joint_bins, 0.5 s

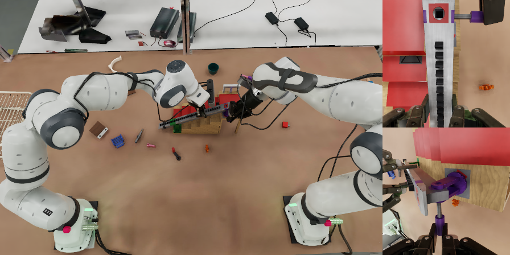R joints 5 -2 21 -137 52 124 -11, 370 -189 219, -25 58 -78, -3 -81 -59, 12. L joints -29 34 -28 -98 4 141 39, 432 -75 171, -4 -33 -94, -100 1 3, 33. Camera -157 -10 1206, 44 0 -90, -2 -100 -1

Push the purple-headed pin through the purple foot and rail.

128 129 128 129 127 128 128 0 128 128 128 128 128 128 128 0
